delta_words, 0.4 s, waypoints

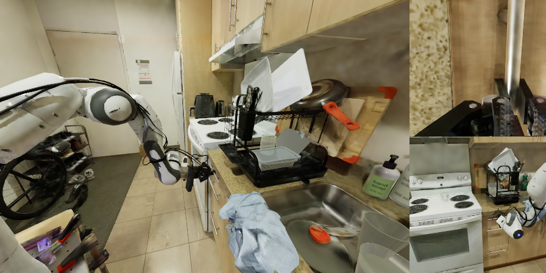R 52 498 707, 96 19 22, -19 98 -3, 13. Camera 411, 0 35 94, 100 1 0

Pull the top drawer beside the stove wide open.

R left 50 near 10 tipnear 1 tipleft 1 close 13
